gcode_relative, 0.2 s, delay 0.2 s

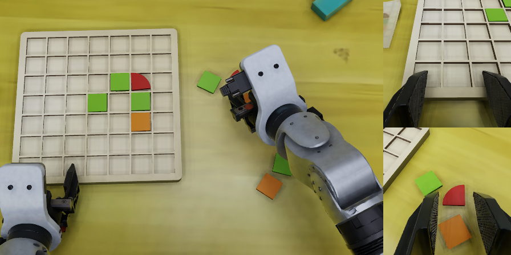R 379 -81 28, 71 39 -59, 48 -88 -1, 32. L 263 165 16, 84 1 -55, 2 -100 0, 53. Camera 100 -19 705, 31 0 -95, 1 -100 0

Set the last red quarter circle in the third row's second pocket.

T1 G91 G1 X-1.1 Y0.4 Z-12.0 A0.1 B0.1 C-1.0 S30.9
T2 G91 G1 X0.3 Y0.0 Z0.0 A-0.3 B0.0 C0.0 S52.4
